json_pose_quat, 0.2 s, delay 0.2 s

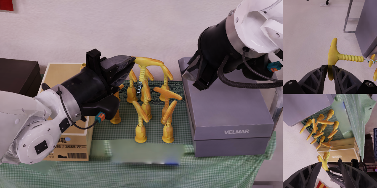R 495 -57 333, 45 42 -79, -86 45 -25, 34. L 562 53 285, 73 -68 -1, 0 1 -100, 14. Camera 14 5 728, 71 3 -70, 3 -100 -2
{"right": {"position": [0.495, -0.057, 0.333], "rotation": [0.321, -0.523, 0.788, 0.053], "gripper": 0.034}, "left": {"position": [0.562, 0.053, 0.285], "rotation": [0.283, -0.280, 0.652, -0.645], "gripper": 0.014}}

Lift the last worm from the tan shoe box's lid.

{"right": {"gripper": 0.036}, "left": {"position": [0.524, -0.002, 0.310], "rotation": [0.300, -0.016, 0.738, -0.605], "gripper": 0.000}}
